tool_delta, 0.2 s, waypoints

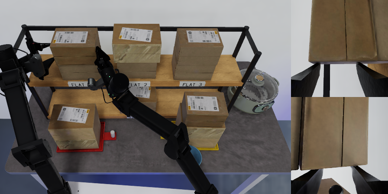R -172 631 714, -40 -41 82, 0 -90 -45, 48. L -361 629 705, 50 21 84, 1 97 -25, 59. Camera 1084, 2 79 61, 100 -2 0

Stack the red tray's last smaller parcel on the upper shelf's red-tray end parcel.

R515498497500506500501 L504500505500502502501
